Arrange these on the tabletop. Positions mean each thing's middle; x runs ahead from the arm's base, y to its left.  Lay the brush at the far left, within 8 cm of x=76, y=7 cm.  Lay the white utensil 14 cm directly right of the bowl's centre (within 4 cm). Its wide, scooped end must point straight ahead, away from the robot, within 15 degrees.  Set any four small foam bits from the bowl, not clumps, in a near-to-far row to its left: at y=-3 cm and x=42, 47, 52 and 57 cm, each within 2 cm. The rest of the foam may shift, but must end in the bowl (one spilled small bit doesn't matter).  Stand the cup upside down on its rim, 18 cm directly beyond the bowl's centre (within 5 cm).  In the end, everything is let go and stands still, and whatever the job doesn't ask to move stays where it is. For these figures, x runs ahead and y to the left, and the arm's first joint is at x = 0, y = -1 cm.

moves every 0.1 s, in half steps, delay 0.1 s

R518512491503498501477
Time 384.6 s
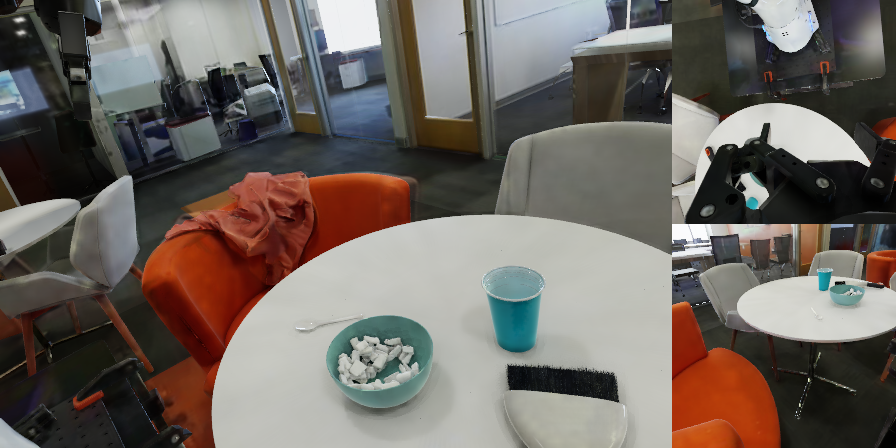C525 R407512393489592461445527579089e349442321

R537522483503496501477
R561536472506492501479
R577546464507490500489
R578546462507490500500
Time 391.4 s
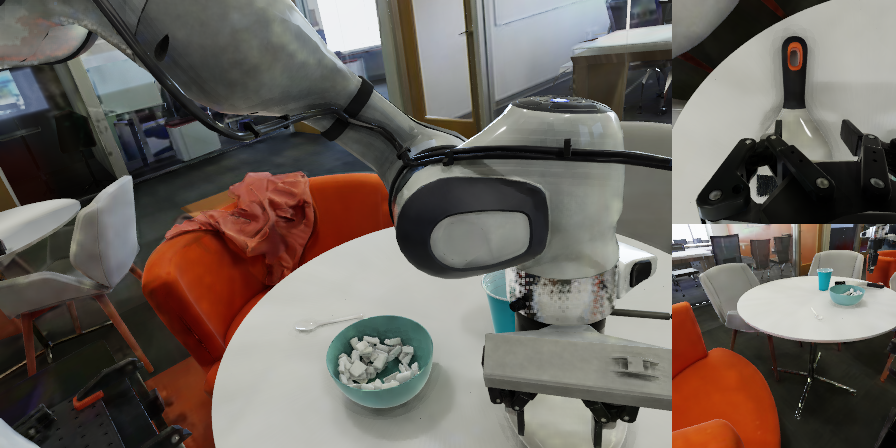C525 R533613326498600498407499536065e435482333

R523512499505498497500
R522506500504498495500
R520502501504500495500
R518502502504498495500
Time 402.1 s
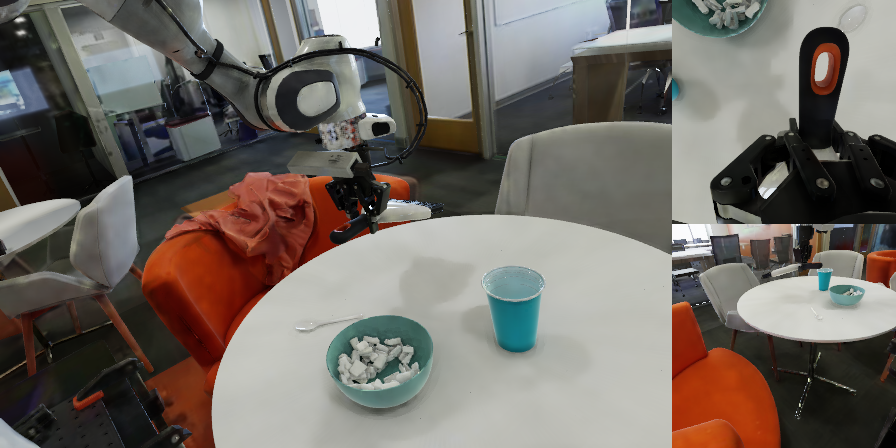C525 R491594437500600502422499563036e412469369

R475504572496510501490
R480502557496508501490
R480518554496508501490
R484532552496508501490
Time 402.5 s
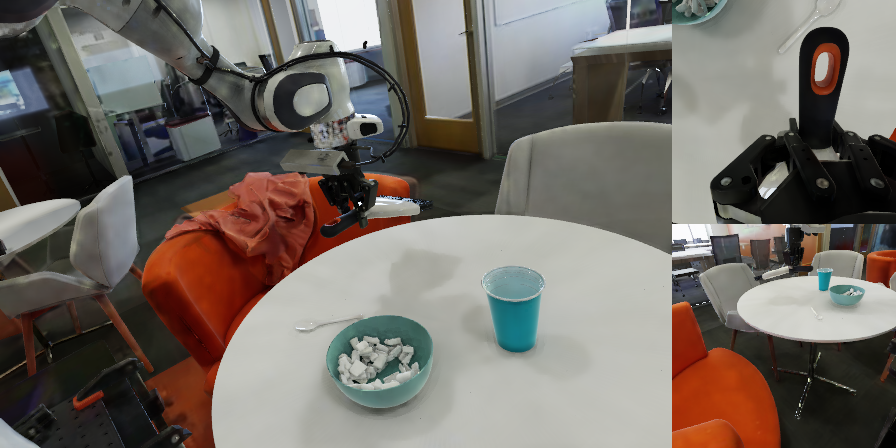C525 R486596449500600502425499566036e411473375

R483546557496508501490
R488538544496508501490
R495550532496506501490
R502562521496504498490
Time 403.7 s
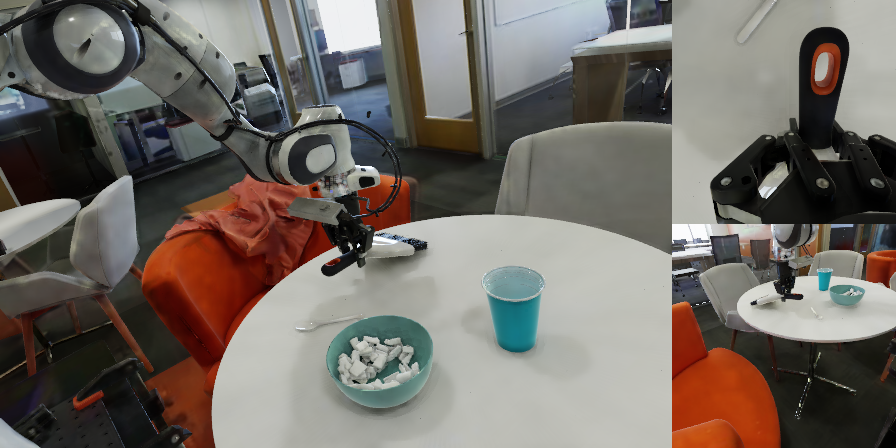C525 R481626457498600499427499568036e416493385

R514536507
R512532504
R511530502
R510526501
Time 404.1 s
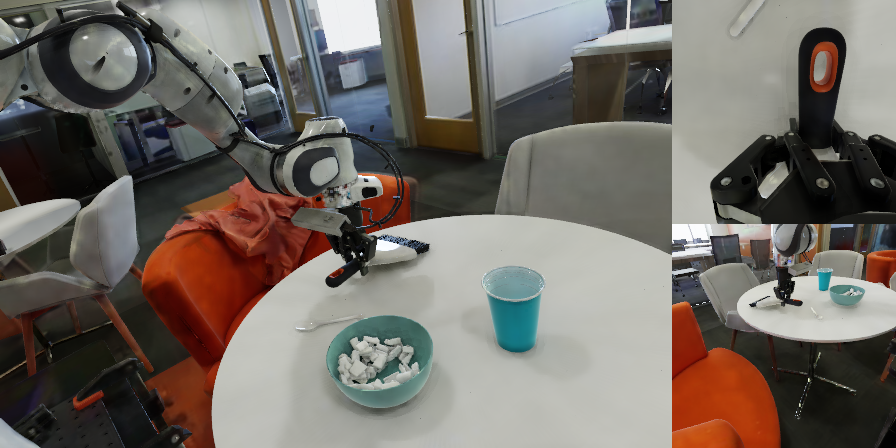C525 R482631458499600500427500568036e417497386

R510524501
R509522499
R509520499
R509520499
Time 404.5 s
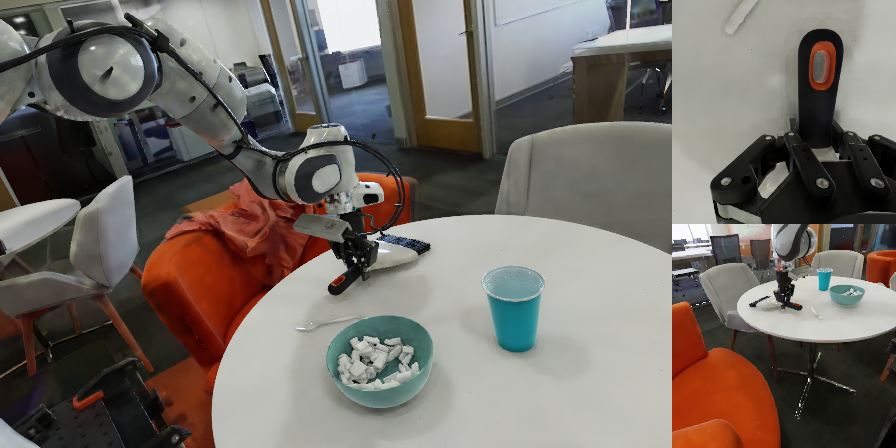C525 R482633458499600500427500568036e417499387

R509516499
R509510499
R509506499
R508504497500504500526
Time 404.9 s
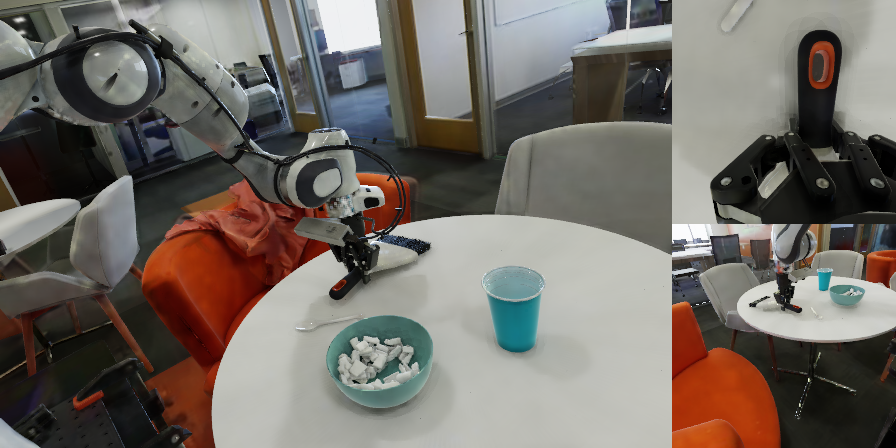C525 R482635458499600500427500568036e417501387

R508504497500504500526
R508504497500504500526
R507502496500504500518
R505500497500502500510
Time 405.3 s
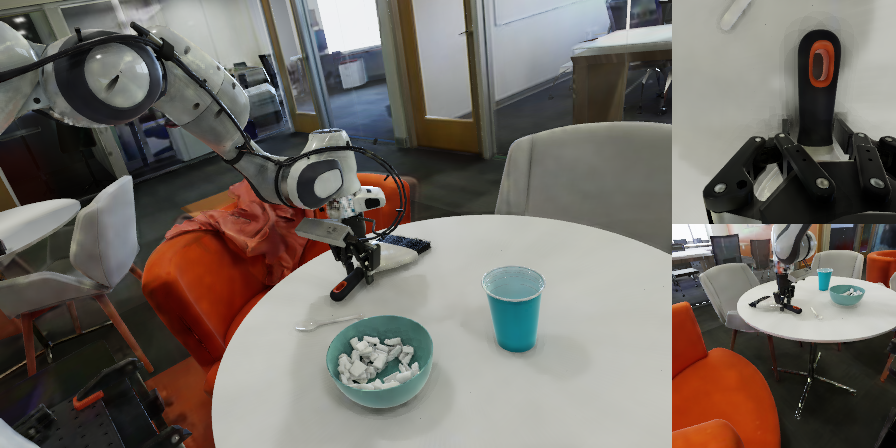C525 R483636458499600500427500569056e418501387

R505500497
R503498498
R503500498
R503500498
R505500497
R505500497
R505500497
R504500495
R504498495
R502498496
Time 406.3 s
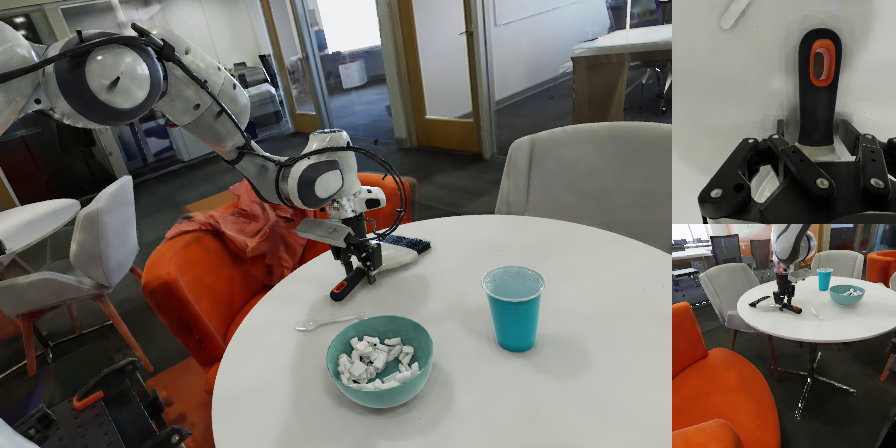C525 R483636458499600500427500569062e418502387

hold
hold
hold
hold
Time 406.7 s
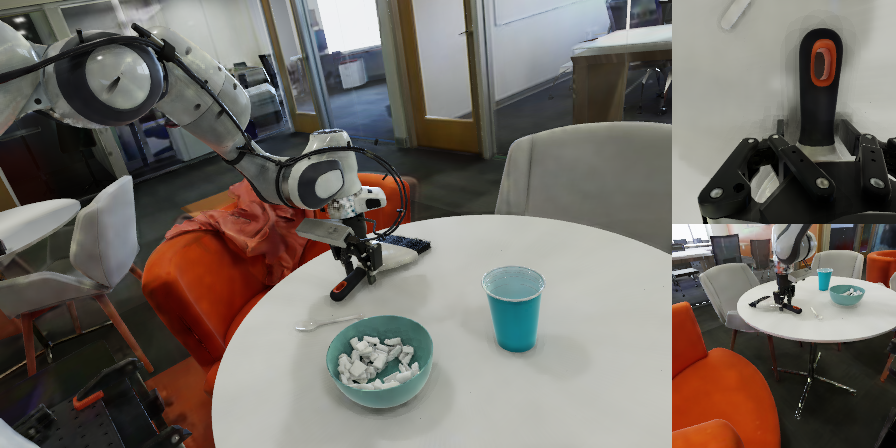C525 R483636458499600500427500569062e418502387

hold
hold
hold
hold
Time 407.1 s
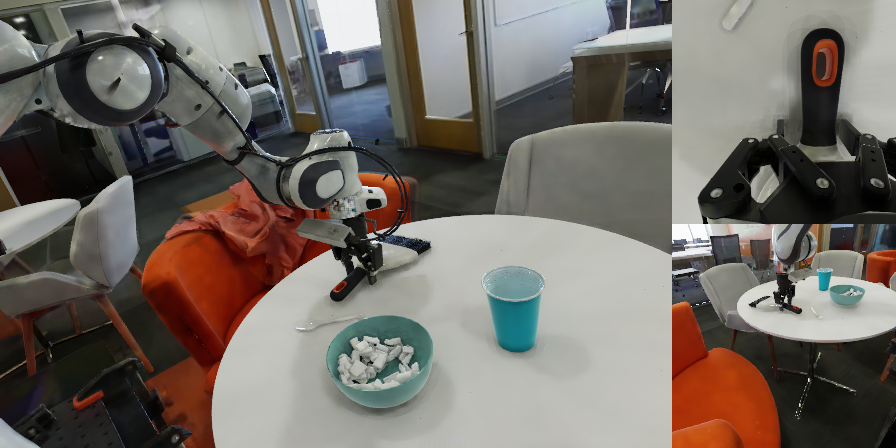C525 R483636458499600500428500569062e418501387

hold
R500476500
R500452500
R499424498499490498500
R496404493498480501500
R487408487497466502500
R482420481496454505500
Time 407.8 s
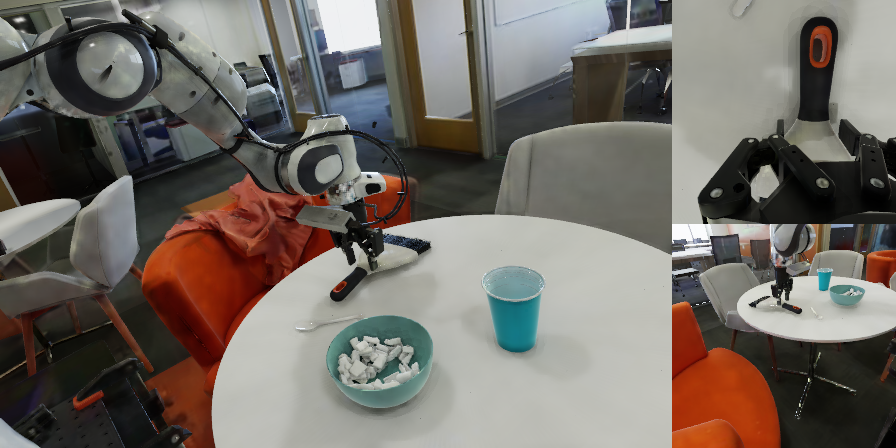C525 R486627461502600501425501566062e418497386

R479436476496448505500
R477448472496444505500
R475458469496442505500
R471464467495442503500
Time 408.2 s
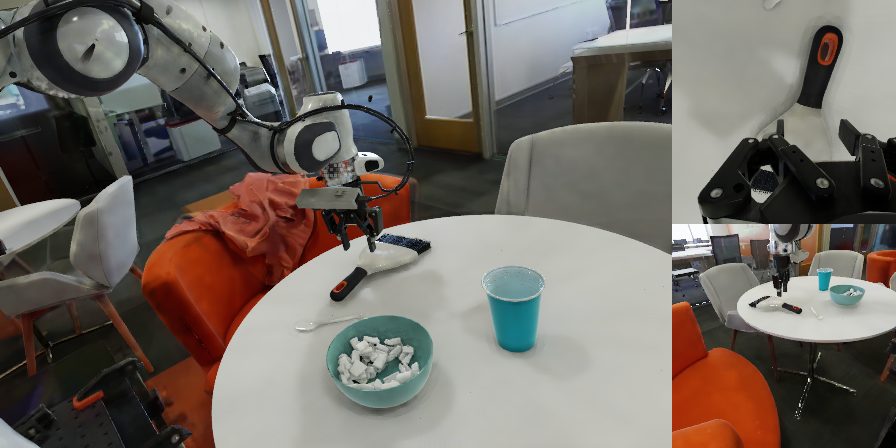C525 R486617461502600501411501546062e418491382

R467468462495442503470
R463470459495442503470
R461474456496442505472
R461476452498442504482
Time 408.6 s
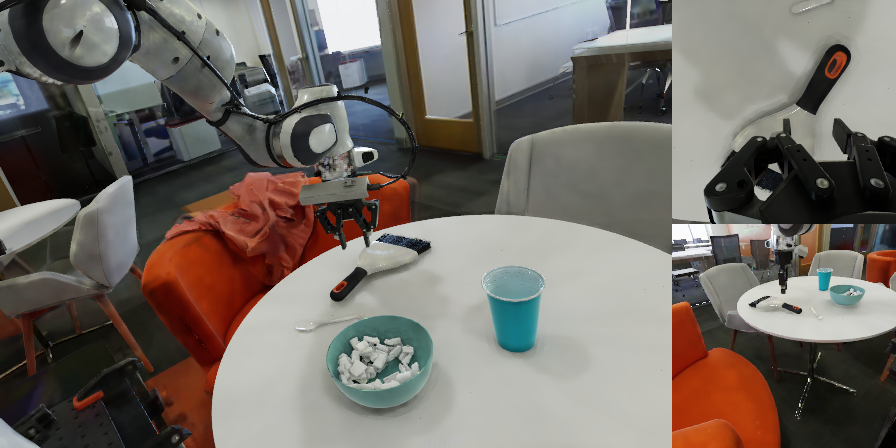C525 R484614458502600501402501520045e418486379

R460480450498442504492
R459482448498442501500
R457484449498442501500
R457488449500440500500
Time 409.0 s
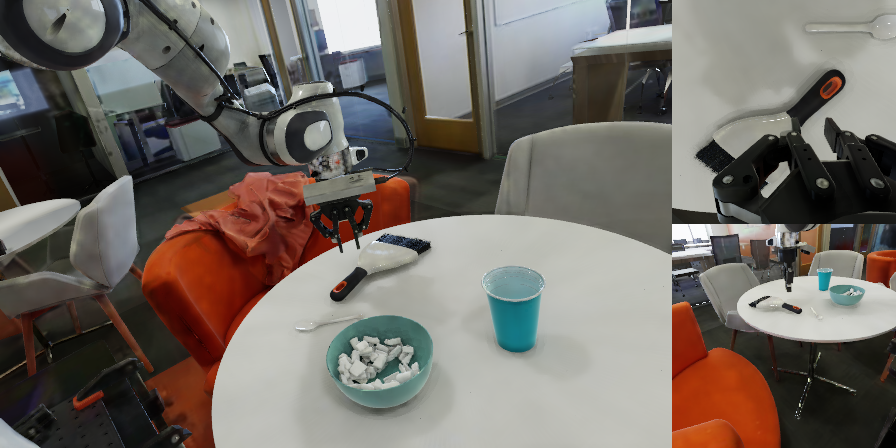C525 R480612453500600499400500492032e419482375

R457490449501440502500
R457490449503442501500
R459490448503442501500
R457490447502442499500
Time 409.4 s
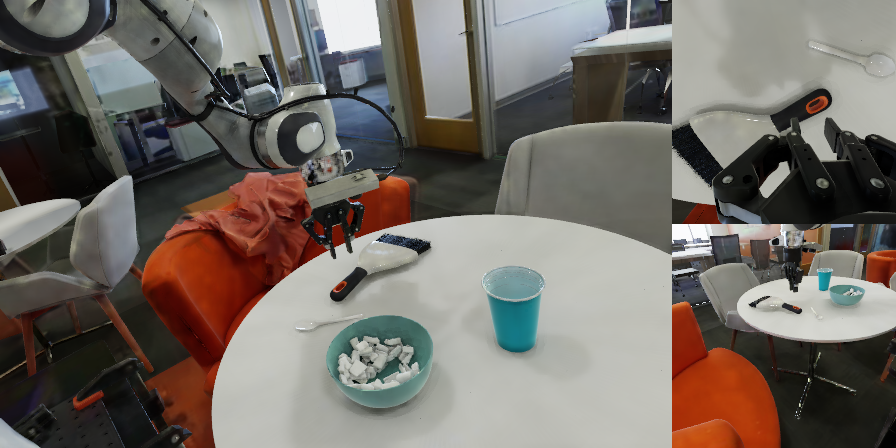C525 R475611447499600499408499461032e419477370

R456490448502442499500
R456490448502442499500
R457490449503442501500
R457488449503442501500
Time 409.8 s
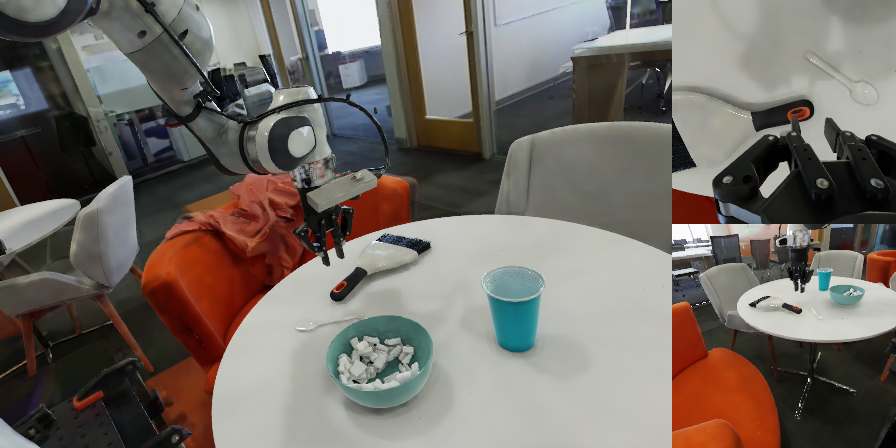C525 R471611442500600499420499440032e419474366

R459488448503442501500
R459490448503442501500
R459490448502442499500
R460492450503442498500
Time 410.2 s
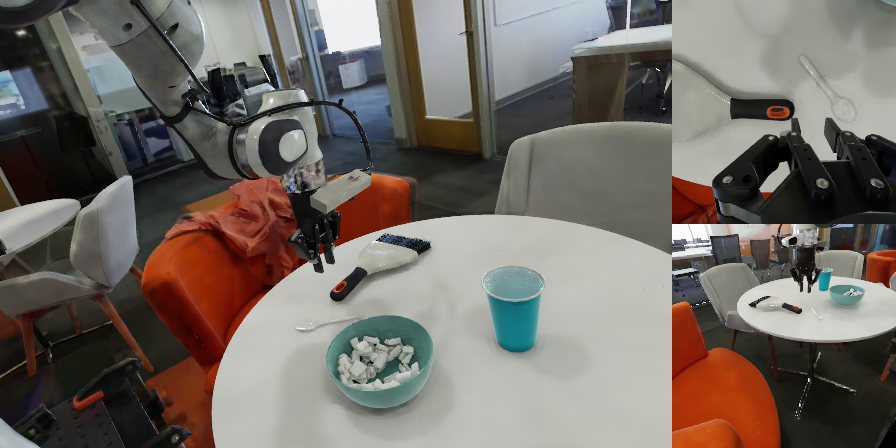C525 R467611436499600499443498418032e419470361

R462494453503442498500
R463498455503442501500
R467504462503444501500
R473508467503448501500
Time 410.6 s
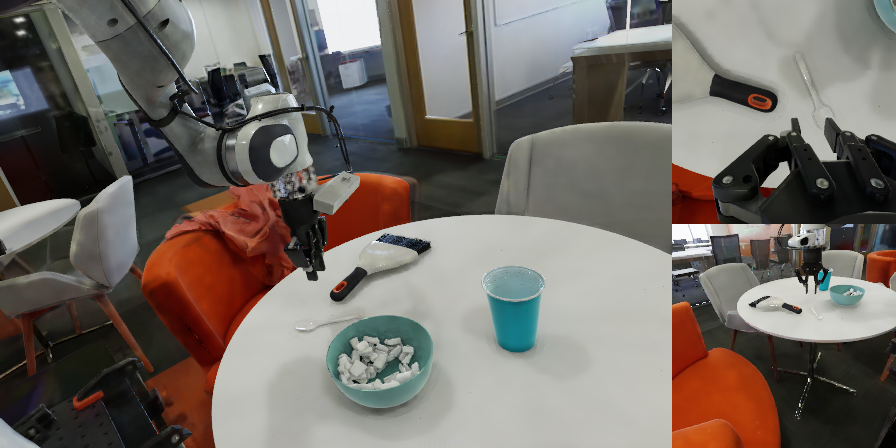C525 R463611431499600499468498405032e418468357

R479508476503458501500
R481510482503466501500
R485512488504468499500
R486514490504470499500
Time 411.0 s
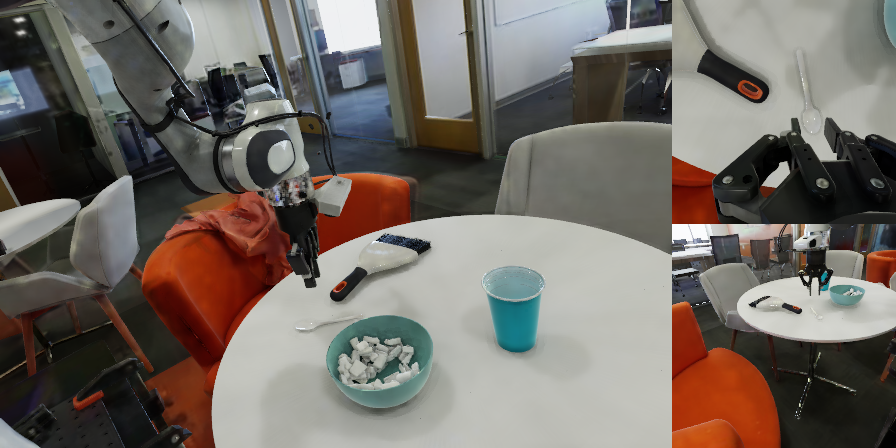C525 R461613428500600498484498401032e419467356

R487518492503472501500
R489520495504474502500
R489518498504482502500
R492514498504488502500
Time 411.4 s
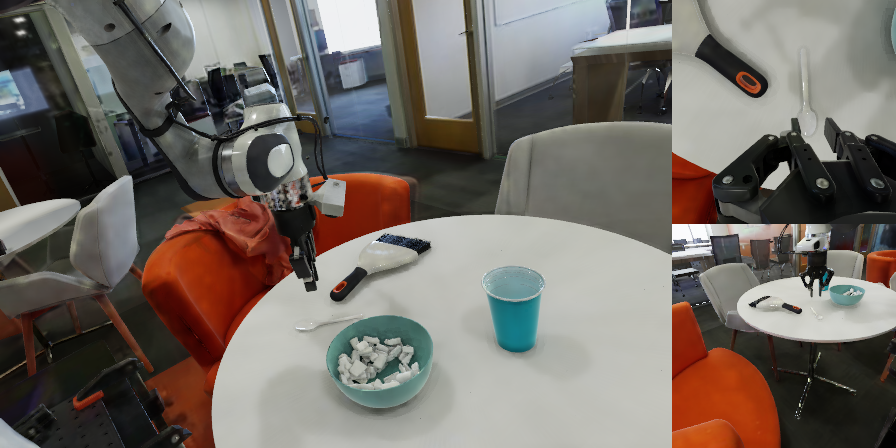C525 R461614428500600498496498400032e419468355

R493510500504492502500
R493508500506494501500
R493506500506496501500
R493506500504496502500
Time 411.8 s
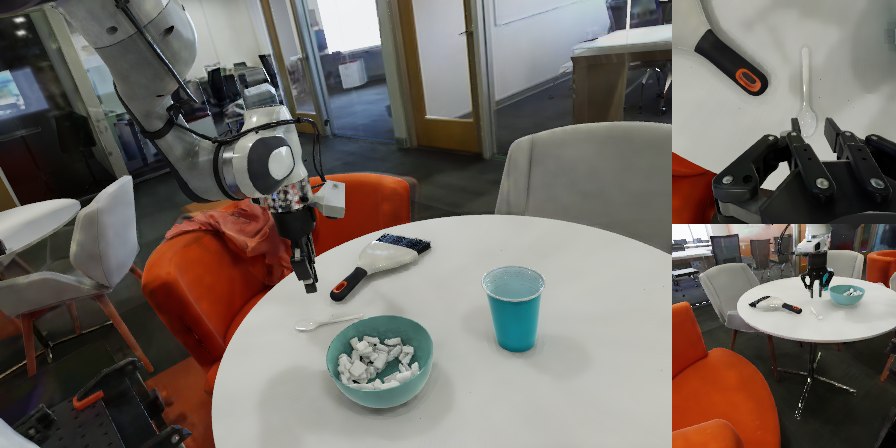C525 R461615428500600498499498400032e420468355

R492506498
R492506498
R492508498
R492508498
R493506497
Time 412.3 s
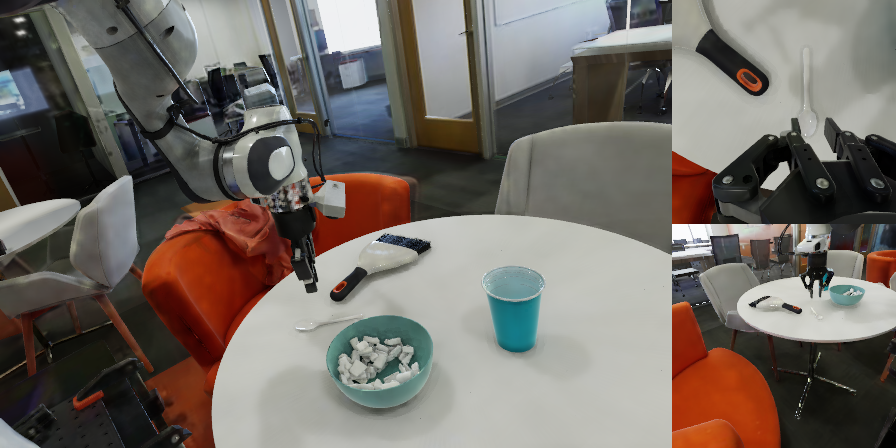C525 R461615428500600498499498400032e420468355

R494506499
R494504499
R493504500
R493504500
R504522495503492501500
R517540489503488501500
R521566488503488501500
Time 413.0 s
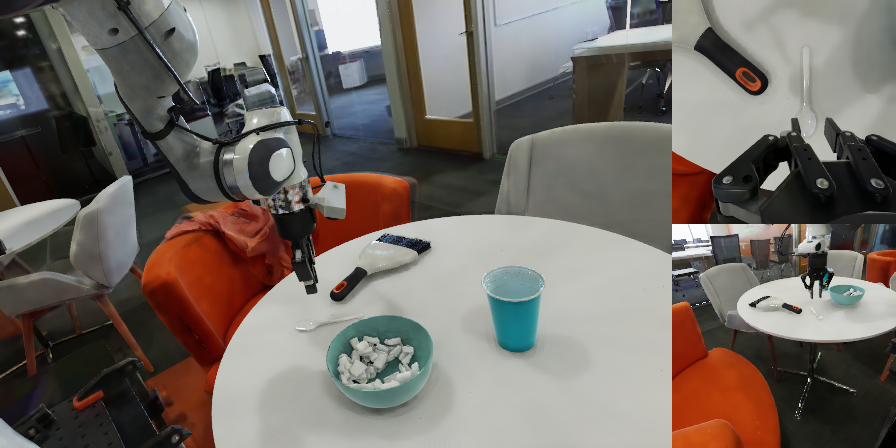C525 R461616427500600498502498400032e421470355

R522580490503490501500
R519582497503492501500
R514562503503494501500
R513552508
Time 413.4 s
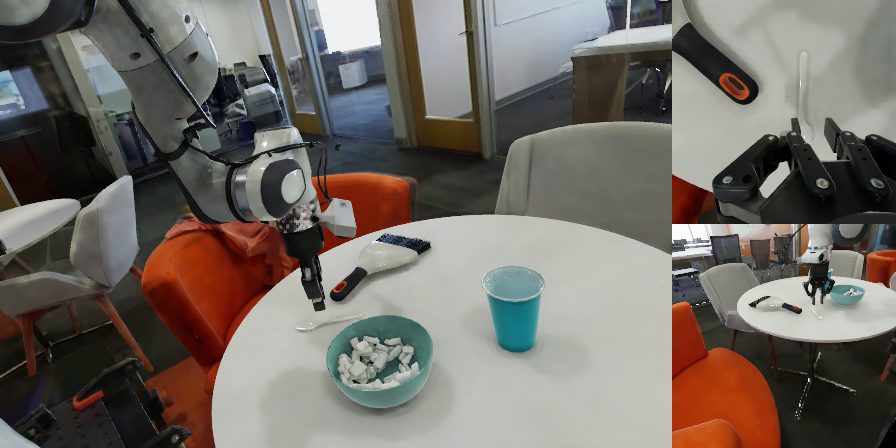C525 R463625424499600499504499400032e425475356

R511542509
R511538509
R507536507
R507530507
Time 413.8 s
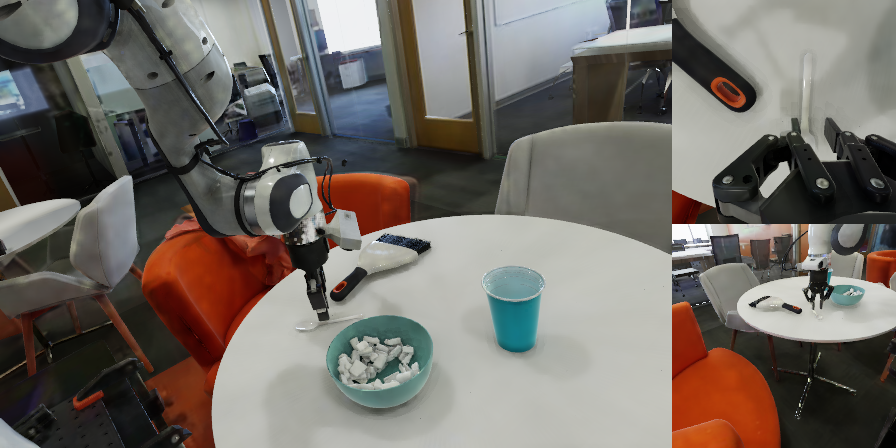C525 R463630425499600499505499400032e428479357

R508528504
R508526504
R508528504
R508528504
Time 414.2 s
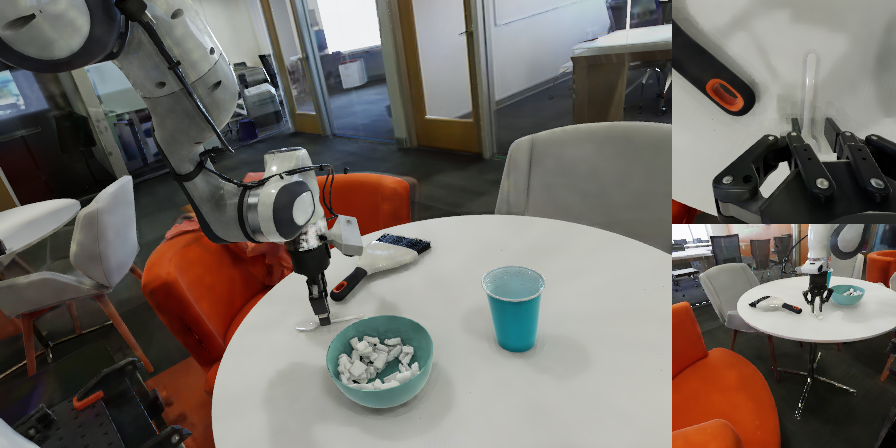C525 R463634425498600499506500400032e429481358

R508524504
R508518504
R508512504
R508508504
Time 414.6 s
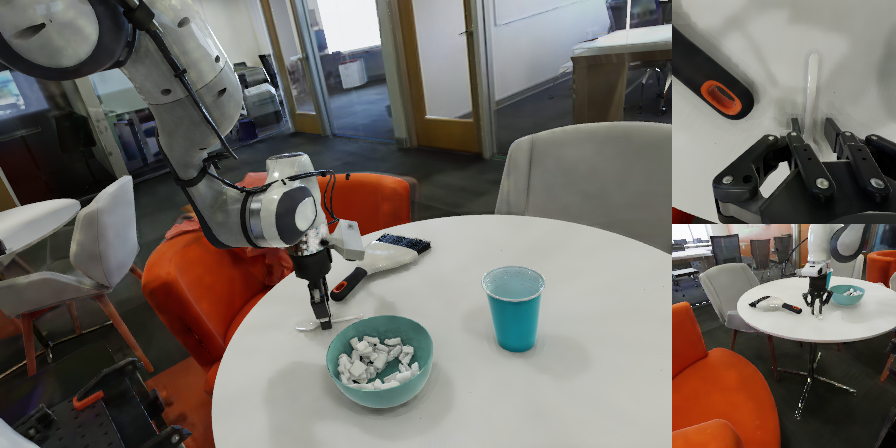C525 R463636425498600500506500400032e429483359

R507508503
R504506502
R501506502
R501504502
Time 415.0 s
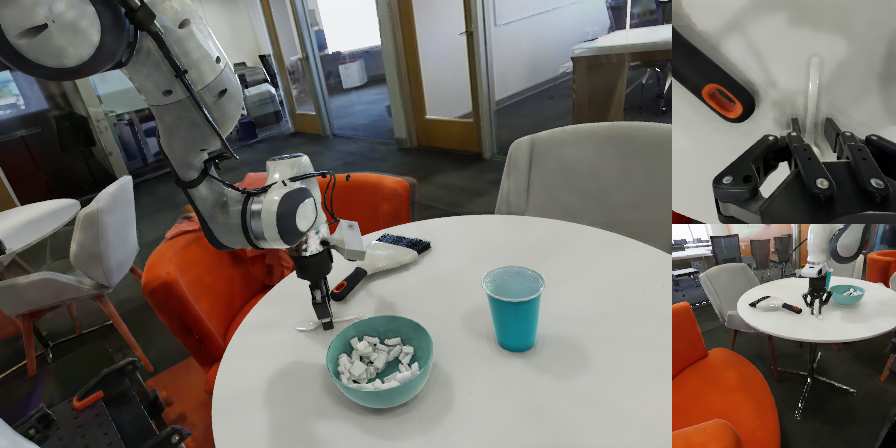C525 R464636425499600500507500400032e429483360

R503504501
hold
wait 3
R500504500500500500467
R500504500500500500467
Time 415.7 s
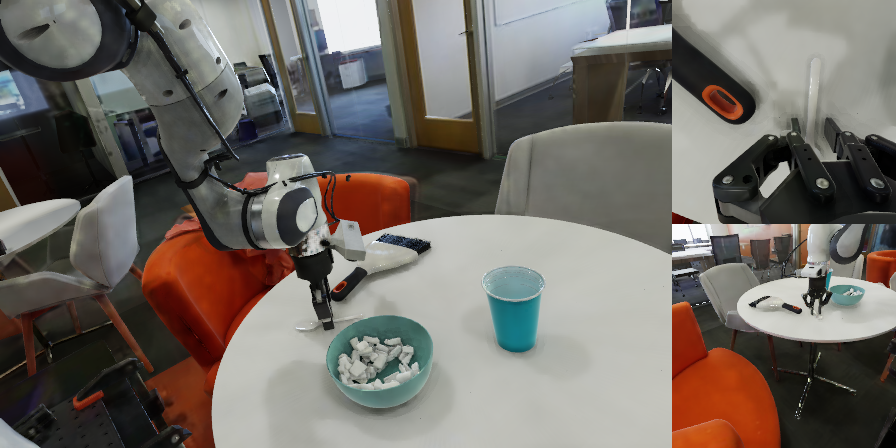C525 R464636425500600500507500400031e429483360

R499502498500500500470
R496500498500500500480
R495496496500500500489
R495494496500500500489
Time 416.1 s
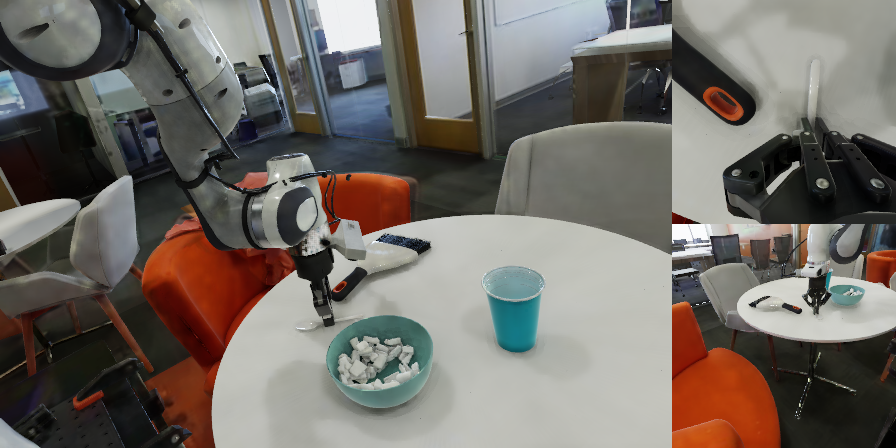C525 R464636425500600500507500400010e429483360

R495494496500500500489
R495494496
R495494496
R495494496
R495494496
R495496496
R495496496
R495494496
R497494495
R497494495
R497494495
R497494495
R497494495
R497494495
R497496495
R498496497
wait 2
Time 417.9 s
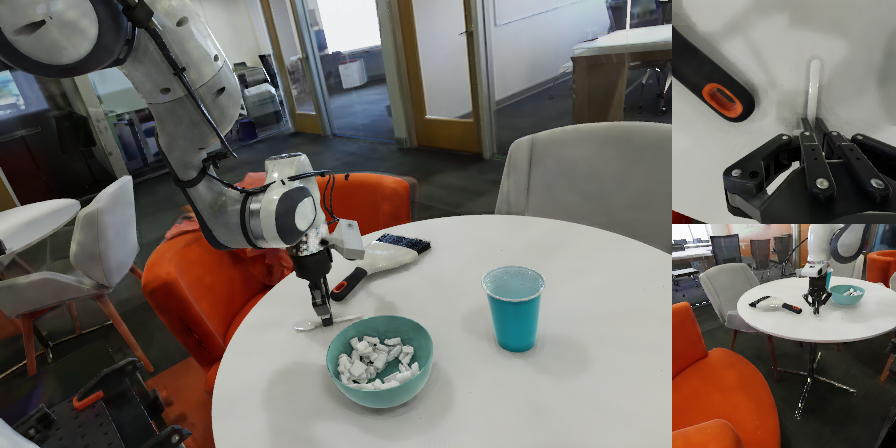C525 R464636425500600500507500400010e429482360

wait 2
R502476499
R502454499
R500416500
R496386498
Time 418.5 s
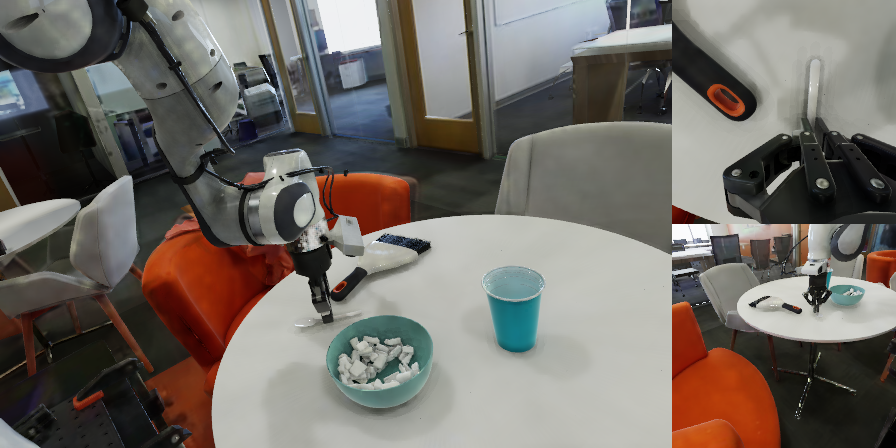C525 R465631426501600501507501400010e427479358

R498368482498508504490
R502360467496516505490
R511394447497530507490
R515430435496538508490
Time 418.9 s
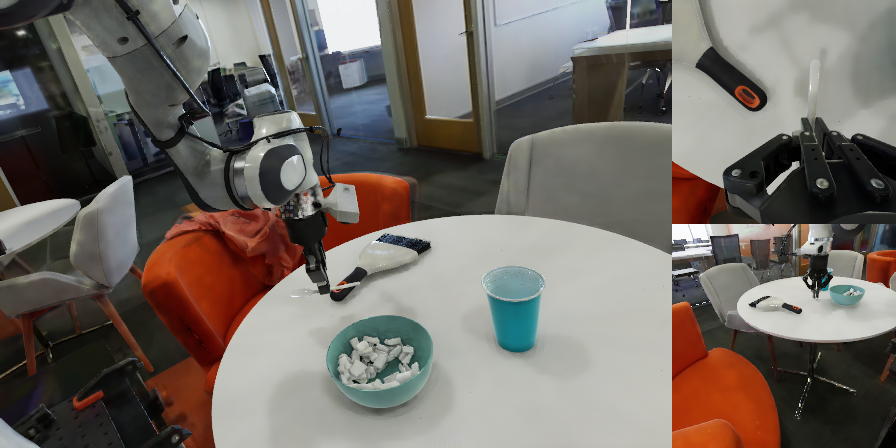C525 R467615425502600502500502400010e423470353

R518466430497546509490
R518488433497550509490
R521498438499554510490
R525500440498554508490
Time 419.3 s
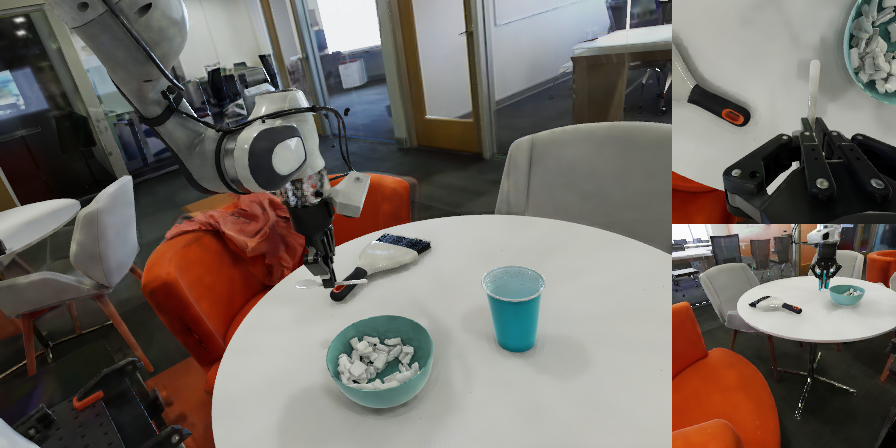C525 R472609415501600502477502403010e419464347

R528498445500554507490
R530496447502554506490
R531494448502554506490
R531494448503554505490
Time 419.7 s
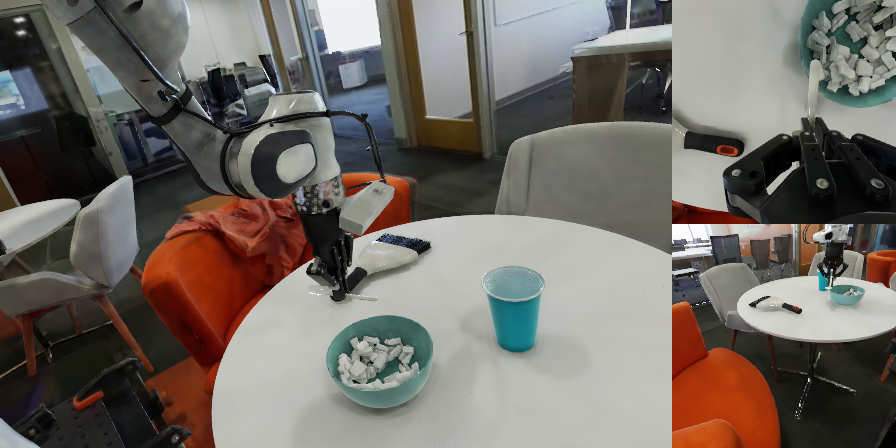C525 R477609406499600501451500413010e419463344

R532494450503554505490
R533496452503556505490
R533496452503556505490
R534498453503554505490
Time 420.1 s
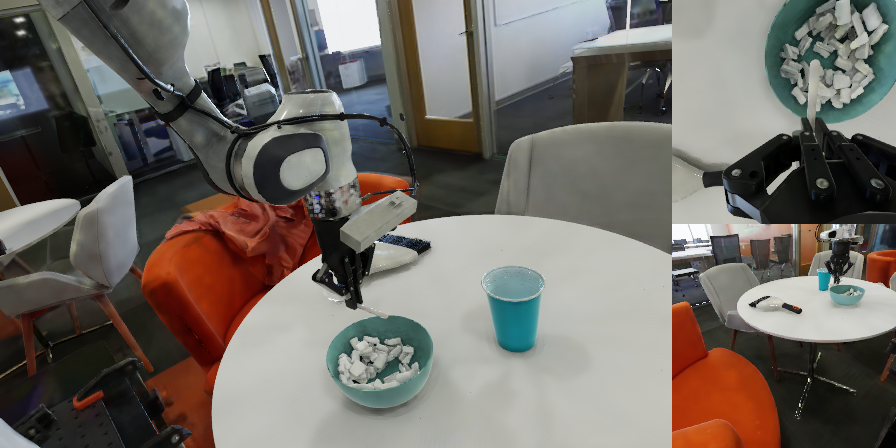C525 R482609396498600501429500430010e419463342

R536498452503554505490
R537498454503554505490
R539498455503554505490
R543496457503554505490
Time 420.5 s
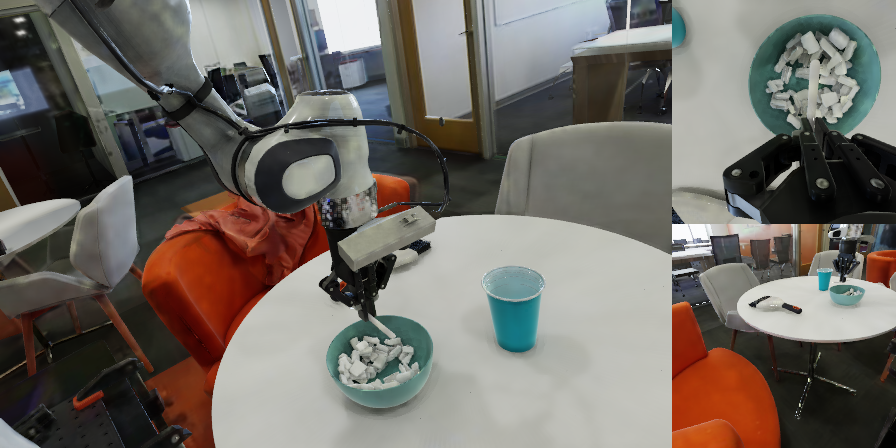C525 R487609387498600502412499452010e419462339

R544496458503554505490
R546498457503554505490
R544500458504554507490
R544500458503554508490
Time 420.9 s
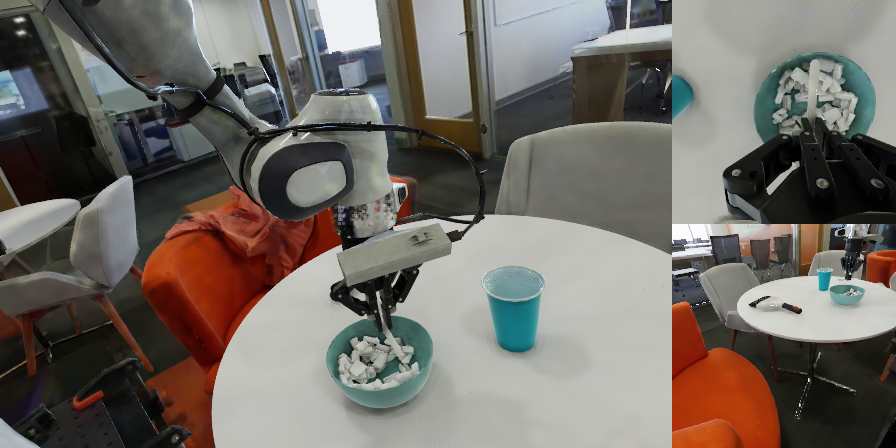C525 R493608378498600503402498478010e419462337

R544502458503554508490
R544504458502554511490
R543506460502554511490
R543508460503554512490
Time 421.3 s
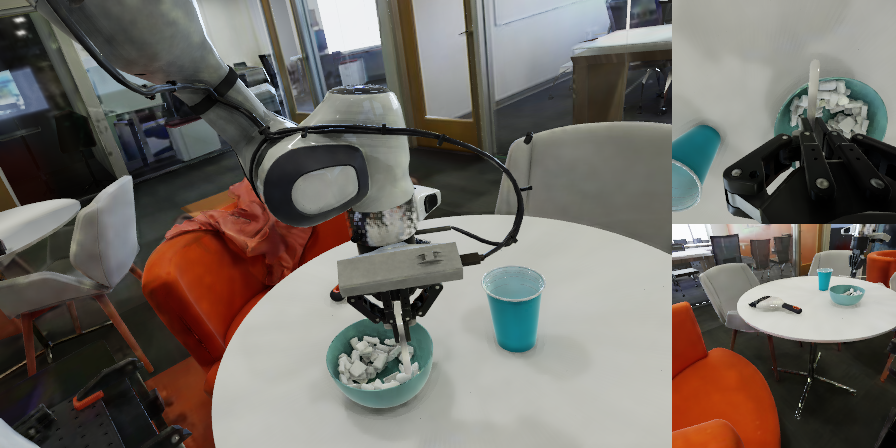C525 R499607369499600504400498506010e420463335

R543510460503554512490
R544512458503554512490
R546514460503554512490
R546514460503552515490
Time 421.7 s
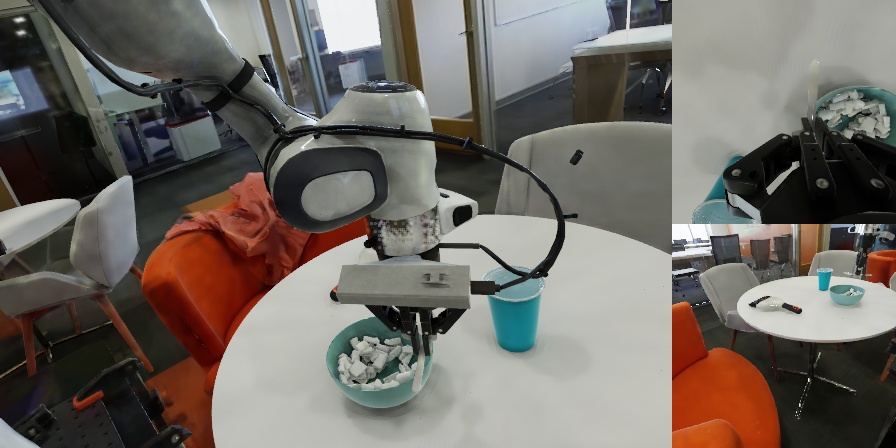C525 R505607360498600505406497534010e421464334

R544518461503552515490
R545520463504552514490
R543538467504554514490
R539556469504554514490
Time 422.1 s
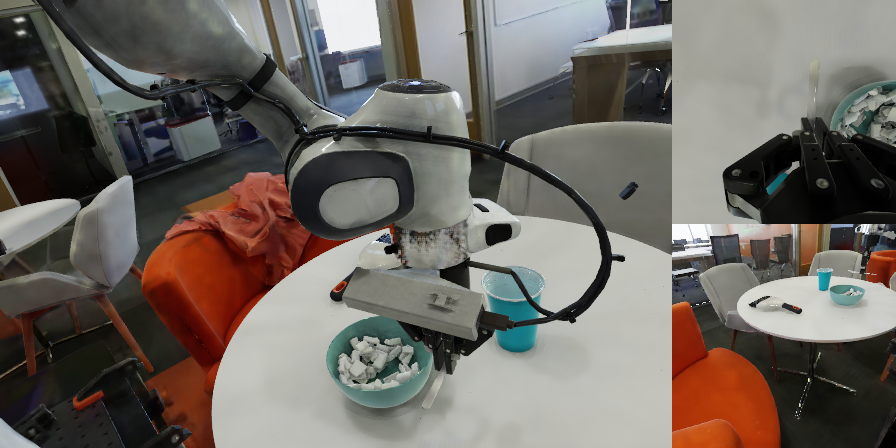C525 R510607351497600505419495559010e424466332

R525582491503538512490
R511600509505524511490
R505604526506514508490
R509584528505508504490
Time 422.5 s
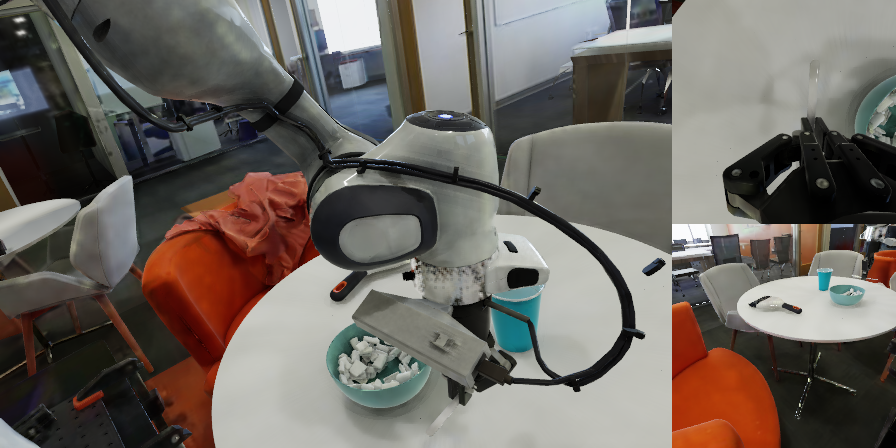C525 R512616346494600506432492573010e428472332

R512574528504504502490
R512562528
R512556528
R510550527
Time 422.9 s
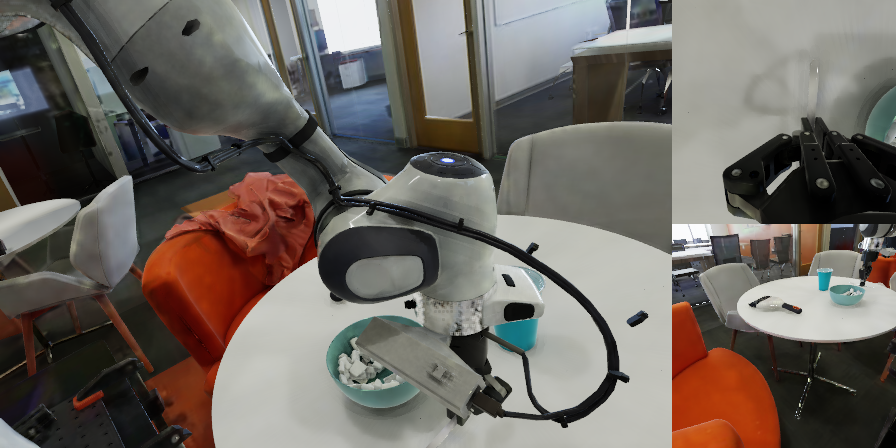C525 R511625348494600506434491574010e432477332

R511546524
R512542521
R512538521
R512538521
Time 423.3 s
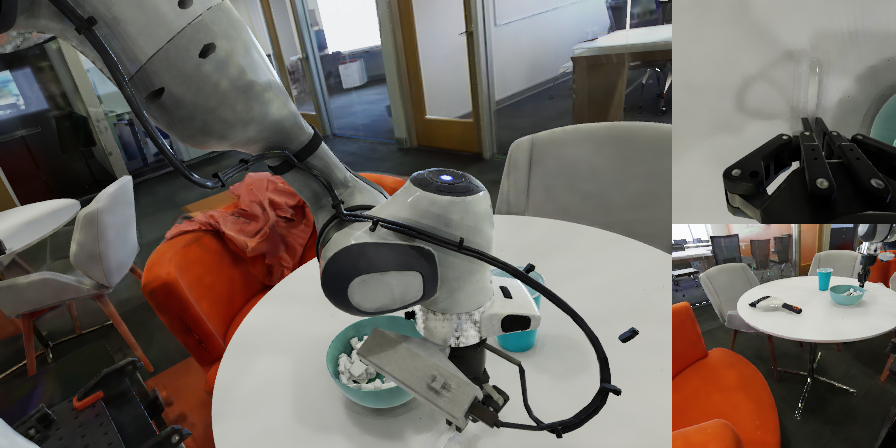C525 R510629349494600506434491574010e434480333

R510538522
R510538522
R510532519
R510526519
